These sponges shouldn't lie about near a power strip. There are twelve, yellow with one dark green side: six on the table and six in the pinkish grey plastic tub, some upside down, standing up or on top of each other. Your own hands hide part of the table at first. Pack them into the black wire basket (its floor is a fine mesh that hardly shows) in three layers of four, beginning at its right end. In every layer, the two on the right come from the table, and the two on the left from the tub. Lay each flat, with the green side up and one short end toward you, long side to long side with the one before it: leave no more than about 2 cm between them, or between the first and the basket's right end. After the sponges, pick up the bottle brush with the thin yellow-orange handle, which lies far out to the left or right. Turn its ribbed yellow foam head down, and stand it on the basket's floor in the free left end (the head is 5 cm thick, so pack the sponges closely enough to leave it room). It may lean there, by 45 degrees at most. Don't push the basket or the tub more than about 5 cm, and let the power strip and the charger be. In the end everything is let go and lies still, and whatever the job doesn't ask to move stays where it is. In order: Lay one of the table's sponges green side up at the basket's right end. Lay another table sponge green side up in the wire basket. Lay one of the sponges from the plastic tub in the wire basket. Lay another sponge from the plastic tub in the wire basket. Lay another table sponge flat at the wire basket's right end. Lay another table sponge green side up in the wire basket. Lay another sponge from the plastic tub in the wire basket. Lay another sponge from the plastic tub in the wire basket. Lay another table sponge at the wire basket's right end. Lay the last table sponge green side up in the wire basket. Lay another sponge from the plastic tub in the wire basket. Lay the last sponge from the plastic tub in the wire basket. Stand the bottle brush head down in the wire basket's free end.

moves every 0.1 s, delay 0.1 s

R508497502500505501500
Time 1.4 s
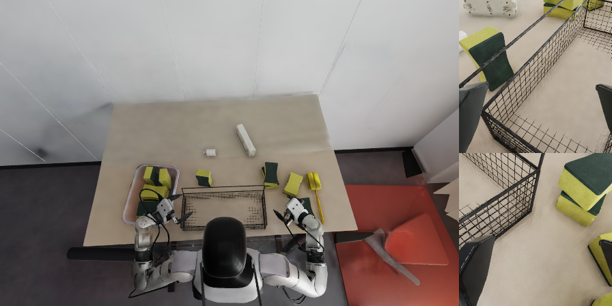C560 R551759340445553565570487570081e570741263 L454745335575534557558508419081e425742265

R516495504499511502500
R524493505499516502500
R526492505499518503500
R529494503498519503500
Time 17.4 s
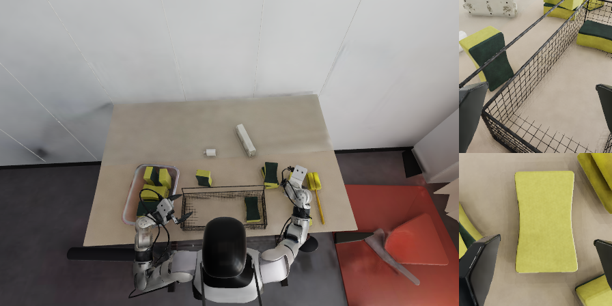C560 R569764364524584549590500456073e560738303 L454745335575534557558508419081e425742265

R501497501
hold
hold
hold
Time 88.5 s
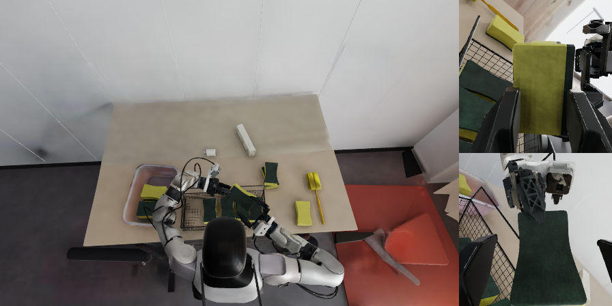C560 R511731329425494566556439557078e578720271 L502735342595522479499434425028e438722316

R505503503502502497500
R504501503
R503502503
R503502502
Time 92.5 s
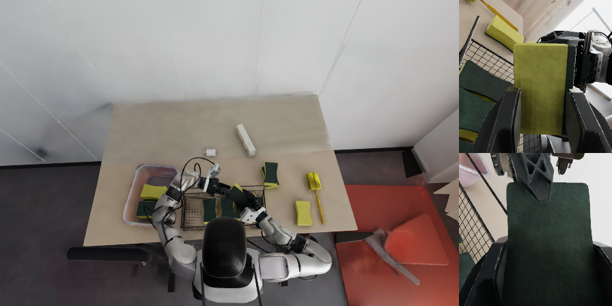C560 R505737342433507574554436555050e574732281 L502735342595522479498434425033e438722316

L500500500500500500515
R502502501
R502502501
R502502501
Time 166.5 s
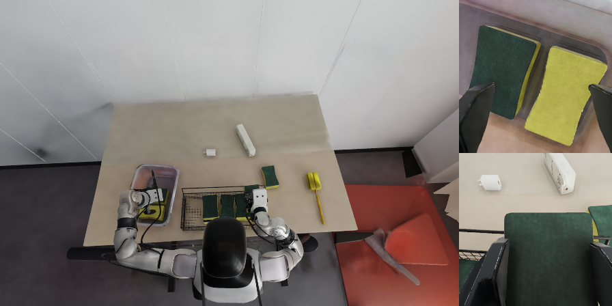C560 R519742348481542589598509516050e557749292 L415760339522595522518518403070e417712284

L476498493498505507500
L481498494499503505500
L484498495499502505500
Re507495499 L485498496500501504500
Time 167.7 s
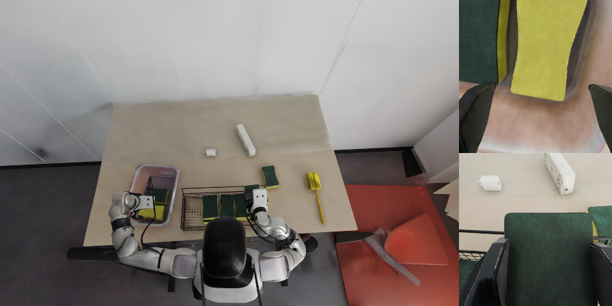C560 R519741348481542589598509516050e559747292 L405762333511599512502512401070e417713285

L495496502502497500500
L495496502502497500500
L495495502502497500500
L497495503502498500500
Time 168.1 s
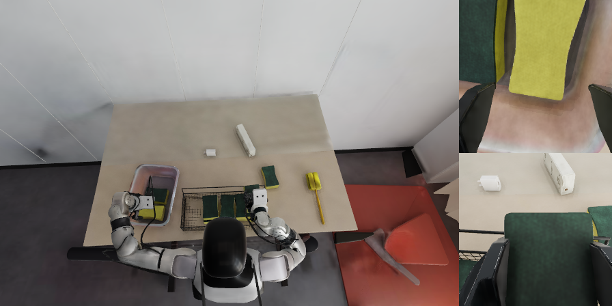C560 R519741348482542589598509516050e559747292 L404761333511599512503512401070e417712285

L498496502
L498498501
hold
hold
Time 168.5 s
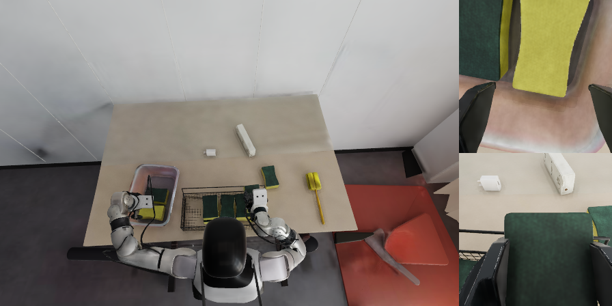C560 R519741348482542589598509516050e559747292 L403761333511598513505513401070e417712285

hold
hold
R505507495498501500490
R510514491496503500490
R512519494493505500490
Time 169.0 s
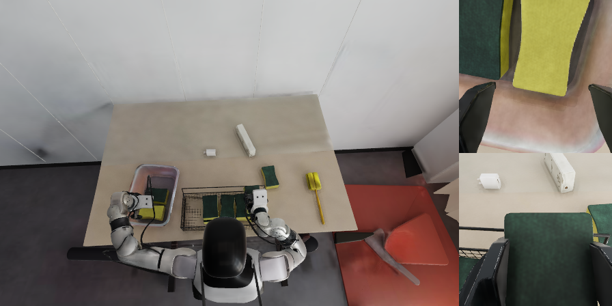C560 R520744347482544588598509515050e560748290 L403761333511598514505513401070e417712285

R510517501494505500490
R508516504494505499490
R506516503494504499490
R504515502494503499490
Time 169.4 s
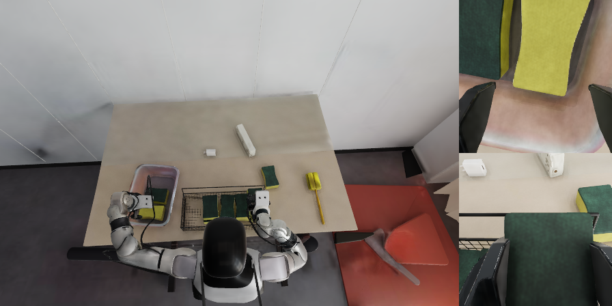C560 R523749347487549586599509510050e560748288 L403761334511598514505513401070e417712285

R504513502495503499490e503498499
R503512501495502499490e503498499
R503511501495502500490
R503510501495502500490
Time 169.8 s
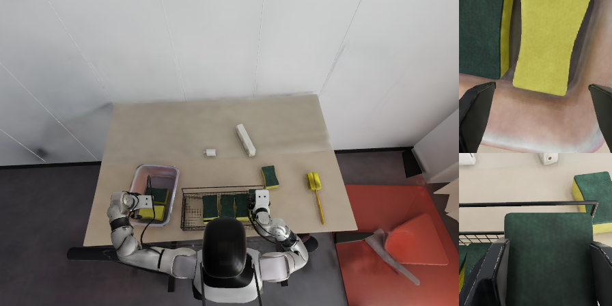C560 R524752348490554584599508507050e561748288 L403761333511598513505513401070e417712285

R502509501495501500490
R501506500495501500490
R500504499495500500490
R499503499497500500516
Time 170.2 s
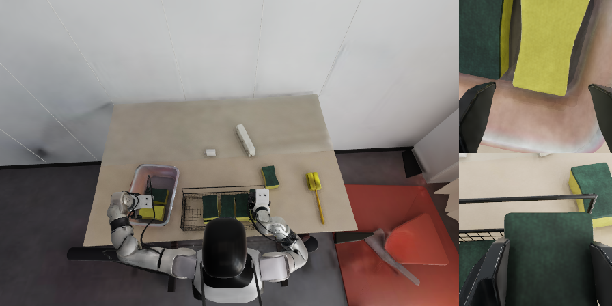C560 R525754348492558581600508505050e560748289 L403761333511598513505513401070e417712285

R500503499498500500516
R500502499499500500511e503497500
R500502499e503497500
hold
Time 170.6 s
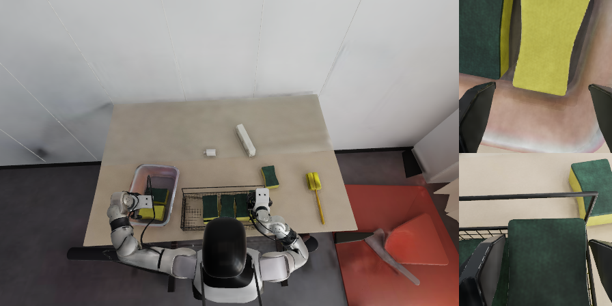C560 R525755348493559580600507504065e561747289 L403761333511598513505513401070e417712285

hold
hold
hold
R500493499502500501505
R501486498504500500505
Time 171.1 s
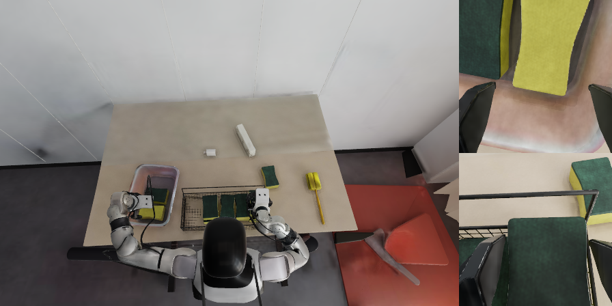C560 R525755348492559580600508505066e561747289 L403761333511598513505513401070e417712285

R502475500509499501505
R504468502512499501500
R510471514513498502500
R515477526513497502500e512489496
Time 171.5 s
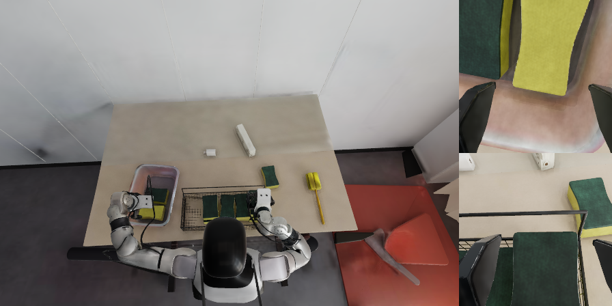C560 R525747348489551585599509508071e563745289 L403761333511598513505513401070e417712285

R516486524509499500500e510491497
R518494526505500500509
R519499531503500500509
R522500533503501499505
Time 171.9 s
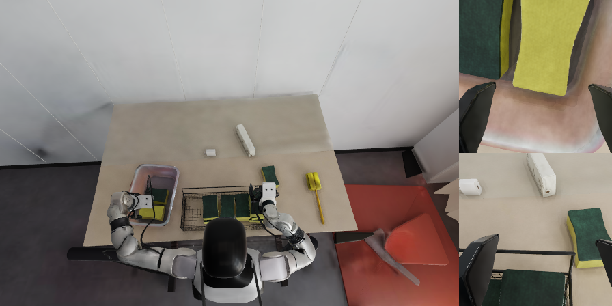C560 R530743358484543589599510513079e566742290 L403761333511598513505513401070e417712285

R523503534501501498500
R523505535499501497500
R523507533497501497500
R522513532495501497500
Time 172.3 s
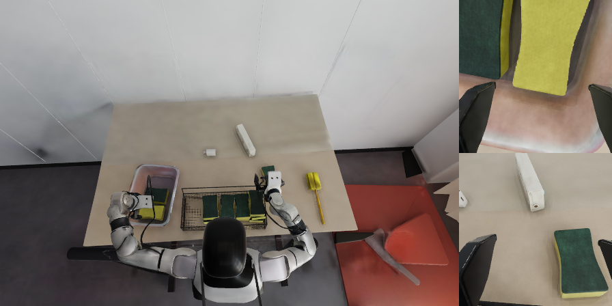C560 R536745370484543589599509514080e566739294 L403761333511598513505513401070e417712285

R522517533493501496500
R518515528494501496500
R516521520493501495500
R512524514492500495500
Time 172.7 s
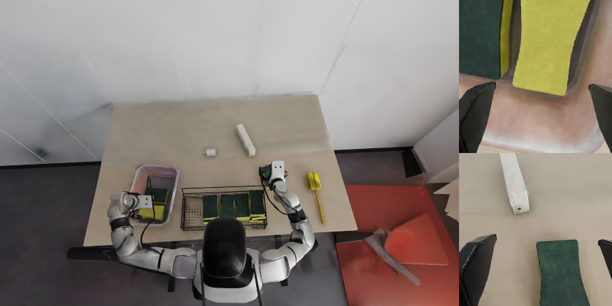C560 R541751380485551585599507513080e564735300 L403761333511598513505513401070e417712285

R510523512493500496500
R507514508496500497500
R505511504497500497500
R503508502498499498500
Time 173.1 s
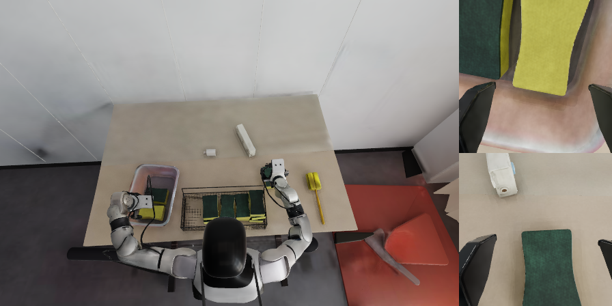C560 R543759382487558580599504513080e563734303 L403761333511598513505513401070e417712285

R502507502499499498500
R502505502499500498500
R502504502
R502503501499500498500
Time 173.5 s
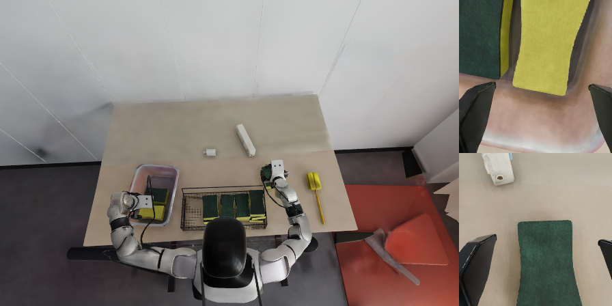C560 R544763381487562577599503514080e562735303 L403761333511598513505513401070e417712285

R501502502
R502504502499499498500
R502500502
R502497503
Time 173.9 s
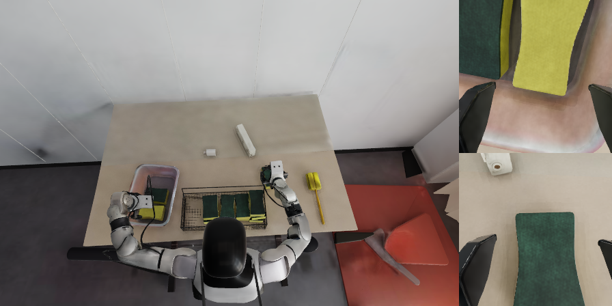C560 R544766381487564576599502515080e562735303 L403761333511598513505513401070e417712285

R501494503
R501494503
R501493503
R501493503
R501494503
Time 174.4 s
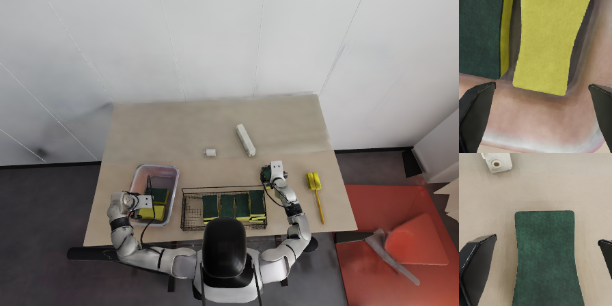C560 R544766381487564576599501516080e562735303 L403761333511598513505513401070e417712285

R501495502
R501497501
R501498501
hold
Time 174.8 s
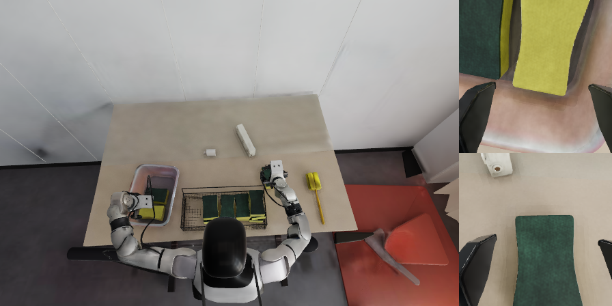C560 R544765382487563576599501516080e562735304 L403761333511598513505513401070e417712285

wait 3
R500510504
R499517508501499500500
R499517507
R498517506
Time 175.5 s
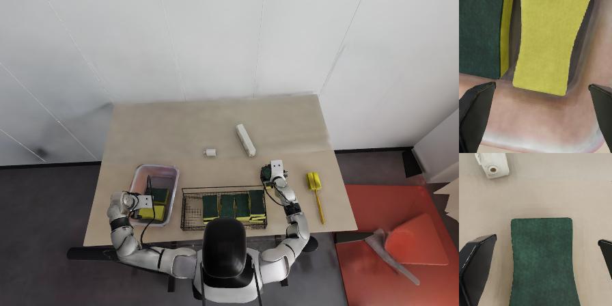C560 R544768383487562577599501515080e560735304 L403761333511598513505513401070e417712285

R497516506
R496516506
R497514504
R497512503
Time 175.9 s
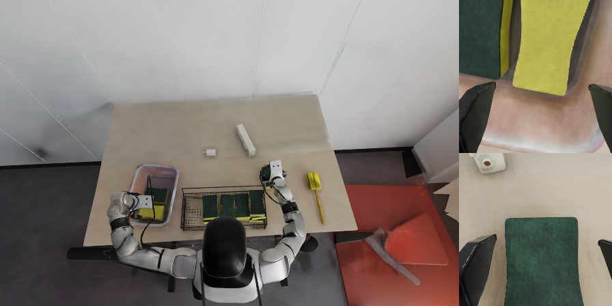C560 R544772386487562577599501515080e558736306 L403761333511598513505513401070e417712285

R496511503
R496509502
R496509502498499500500
R496509502
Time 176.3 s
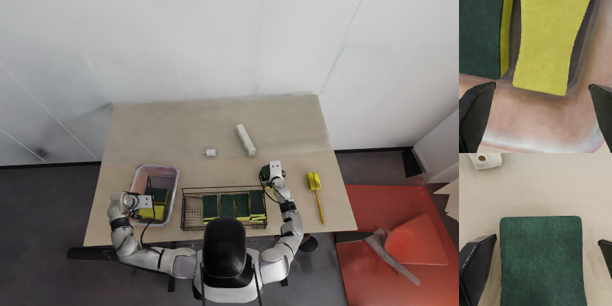C560 R544775387488562577599501515080e556737307 L403761333511598513505513401070e417712285

R496508501
R496506500499498499460
R496504499500498499460
R495503499500498499470
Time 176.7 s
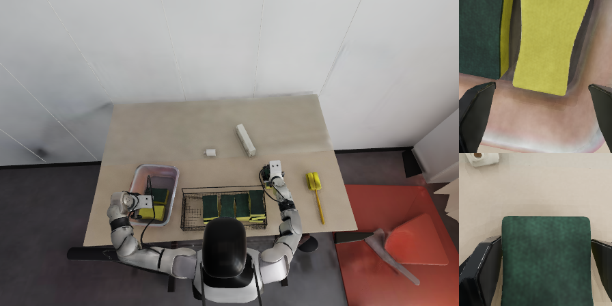C560 R544776388488563577599501515052e555737308 L403761333511598513505513401070e417712285

R495503499500499500484
R495504498499499500484
R496503498499499500484
R497503498
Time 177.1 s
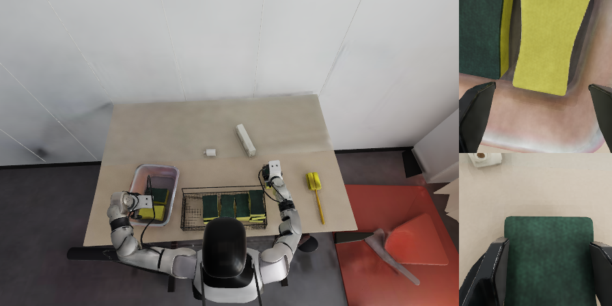C560 R544776388487563577599501516052e555737308 L403761333511598513505513401070e417712285

R498502499
R500502499
R500502499
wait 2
R501494499
R501487498501500500490
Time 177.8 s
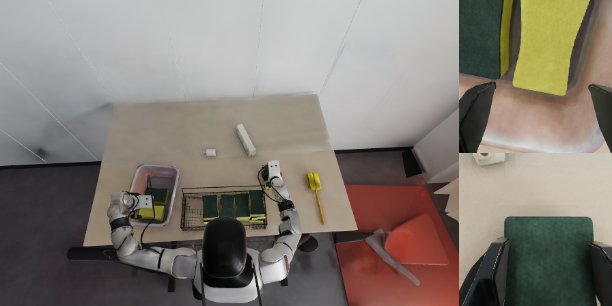C560 R543777387487563576599500517052e555736308 L403761333511598513505513401070e417712285

R499473498503500501490
R499462500506500503490
R492450499509499505490
R487444498511498506490
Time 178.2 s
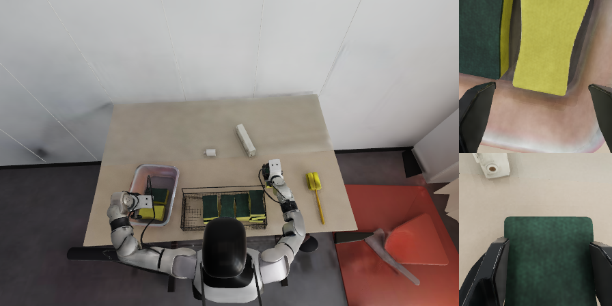C560 R543769387486561578599501517051e558735306 L403761333511598513505513401070e417712285

R479439496513498507490
R475439495514498508490
R471440491514498509490
R470441488514498508490
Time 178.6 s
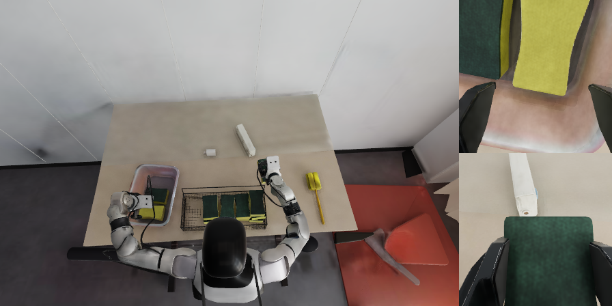C560 R534748385479547586598506521051e560734305 L403761333511598513505513401070e417712285

R467448479512497508490
R463455472510496507490
R466468469507497506490e489513500
R470481469504497505490e487515500
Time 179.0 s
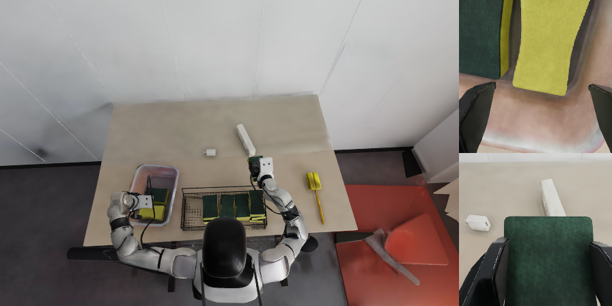C560 R521733376472535590596512526051e559737305 L403761333511598513505513401070e417712285

R476489470503498503490
R479496470501499502490
R478502468500499502490
R480506470499499502490
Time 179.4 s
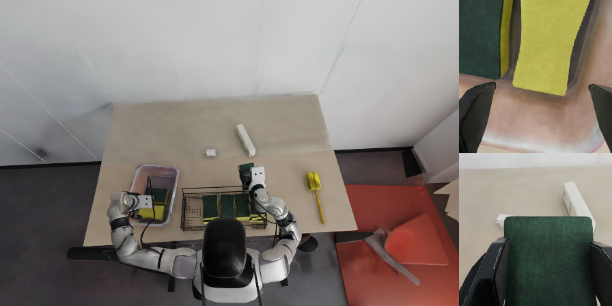C560 R512731365469532589595515527051e554742304 L403761333511598513505513401070e417712285

R480510471498499501490
R483511474497499501490
R485511476496499501490
R490508482497500500490
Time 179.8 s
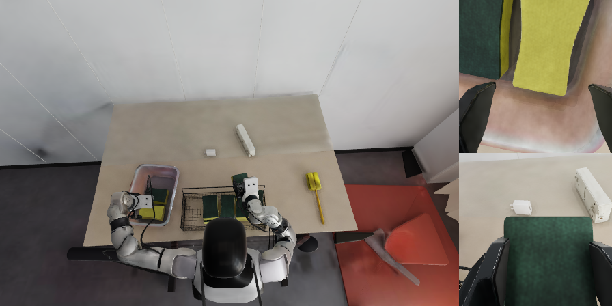C560 R506735356468535588595516528051e551746302 L403761333511598513505513401070e417712285

R492508485497500500490
R493509488497500500490
R494510489496500500490
R495508490497500500490
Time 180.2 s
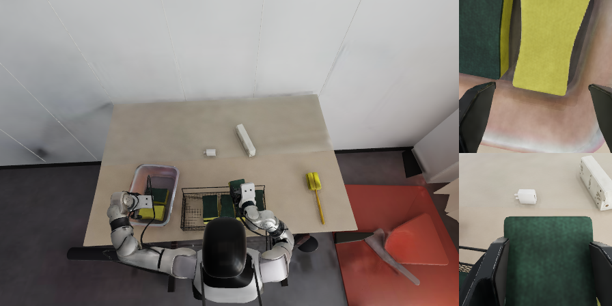C560 R504737352468537587595516527052e549748301 L403761333511598513505513401070e417712285

R496507491
R496506492498500501490
R496506493497500501490
R496506493
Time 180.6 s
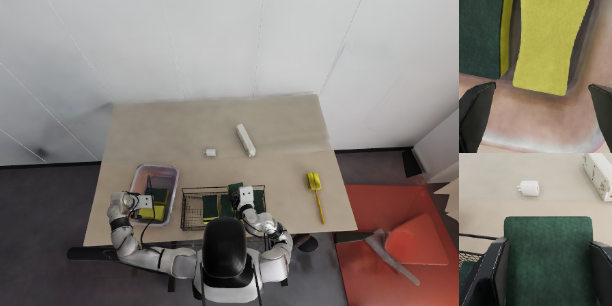C560 R503739349468540586595517527052e548749299 L403761333511598513505513401070e417712285

R497505494
R498504496
R499502498e503498501
R499502499e503498501
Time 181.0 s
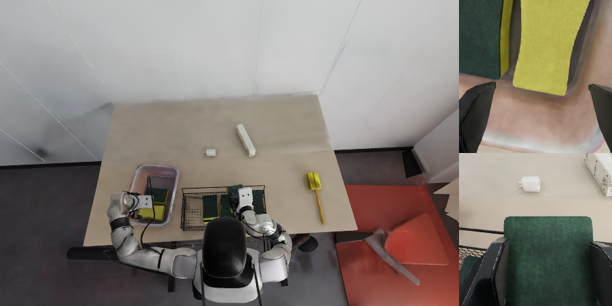C560 R502740348468541586595518527052e548750299 L403761333511598513505513401070e417712285

hold
hold
hold
hold
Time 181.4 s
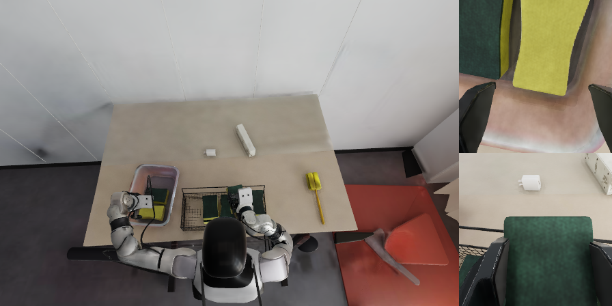C560 R502740348468541585595518527052e548750298 L403761333511598513505513401070e417712285

R504509495498502499490 L505506502501502502500
R509518491496503499490 L509511504502505504500
R511523493494505498490 L508521502498505502500
R510521498494506498490 L504526500495503500500
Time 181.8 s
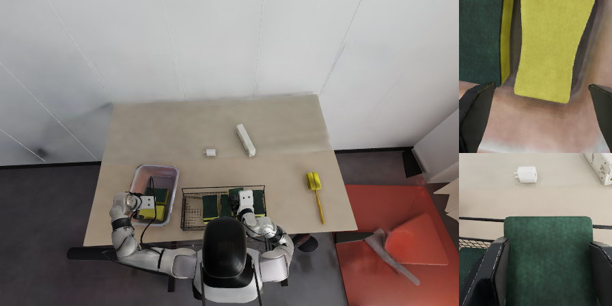C560 R504745346470544585595518524052e549751296 L405763334510598514501514401070e417712285

R505514500496504498490 L500519498495501499500
R505514503495505498490 L497517497496501499500
R504514504495505498490 L498517499498501498500
R504512504495504498490 L500515500
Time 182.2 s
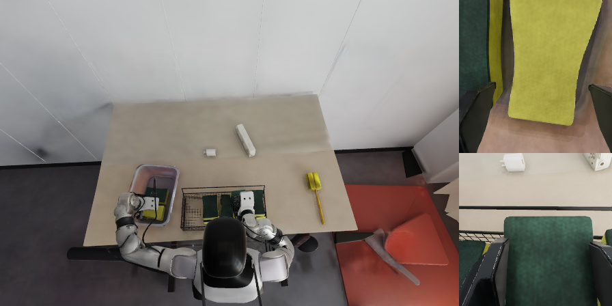C560 R506749346476549584597517518052e549752294 L406770335513599510499510401070e417717288

R503509503496503498490 L499513499
R502507502496502498490 L500512500500500500500
R501505501497501499490 L501510500
R500505500495500499490 L500508499499500498500
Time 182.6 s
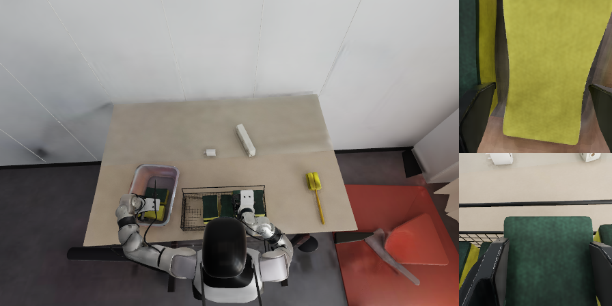C560 R507752347481553583598515513052e548752294 L407775335514599510499510401070e418720290

R500506500493500498490 L500508499499501496500
R501505500494500499490 L500506499499501497465
R503503500496500500490 L498503497499500499465
R500501500498500500518e504496503 L499501497499500500479
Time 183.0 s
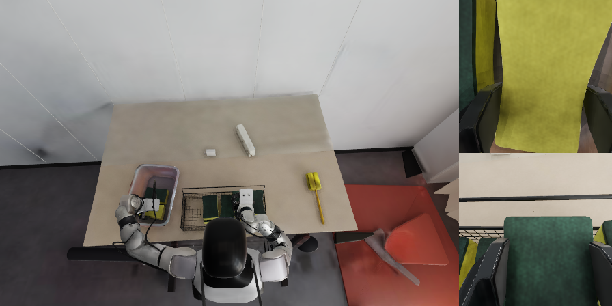C560 R507753347481558579598515512052e548752296 L407777335517598510499510400053e419722292

R497501500499501500518e502497504 L500501498499500500484
R495502499499500500512 L500501499499501500484
R496502499 L500501499499501500484
hold
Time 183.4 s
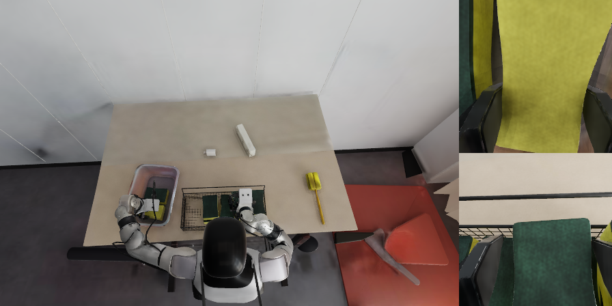C560 R506754347481559579598515512068e548751297 L406777335518598509499509400053e419722292

hold
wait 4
R501493500505500501500 L500493500500499501490
R502487499510500502500 L500485500
R502477498514500504507 L504473500503498499490
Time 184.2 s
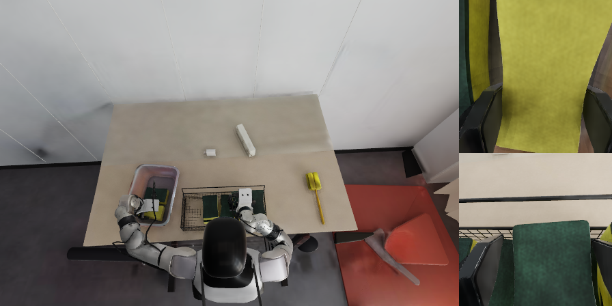C560 R506752347480555581598516513068e549751296 L406775334516598507499508400053e419720290

R504471499516500505507 L506464501505497497490
R505472503515498508500 L515461502506495493490
R507477506514497510500 L523461505507494489490
R506483507511498509500 L522468504506495489490
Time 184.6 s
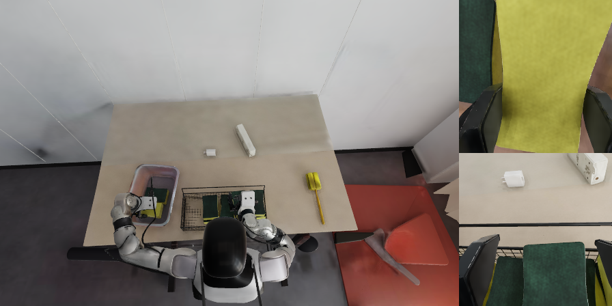C560 R506743348474538589596522519074e551752293 L409763333520597513505512401053e417714286

R506483508510497510500 L528472505505495486490
R507483509510495511500 L534474506504495484490
R508486508509496510500 L531478505503496486490
R508484505510496511505 L534481505501497485490
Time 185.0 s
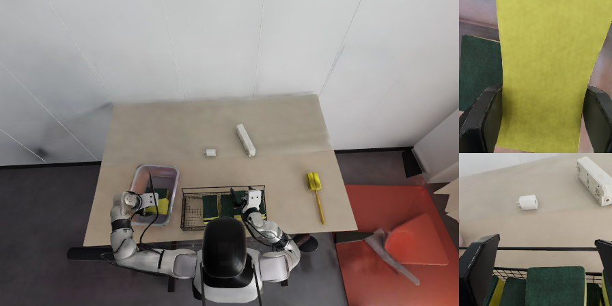C560 R508739350466526591592530526074e555752289 L417756334533593517512514402052e417709283

R509484503510495512505 L537483504500496484490
R510486502509496510500 L532486503499497486490
R508484499509495510500 L533486503499497485490
R507482495510493512500 L537487504498497483490
